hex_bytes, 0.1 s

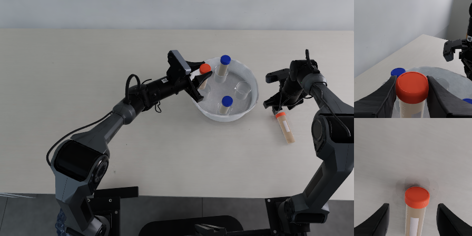R 359 891 373, 7 99 -12, 96 -3 28, 53. L 69 713 424, 83 22 52, 53 2 -85, 34. Camera 959, -2 94 35, 100 2 0

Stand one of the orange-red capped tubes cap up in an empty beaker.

81180E8108167E37F97467E88038217D18147F9C5E
